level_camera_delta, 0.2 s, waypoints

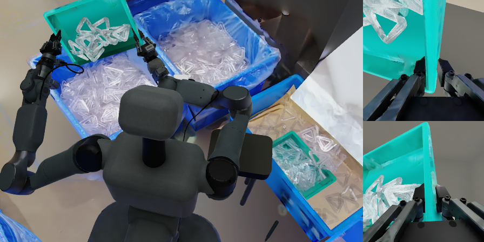R -205 1017 1135, -49 -51 71, 86 -16 48, 17. L -536 1010 1109, 15 -16 98, -93 30 19, 17. Camera 1720, 0 84 54, 100 0 0

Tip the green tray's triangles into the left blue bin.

R504483475517506500483 L499484498519506499483
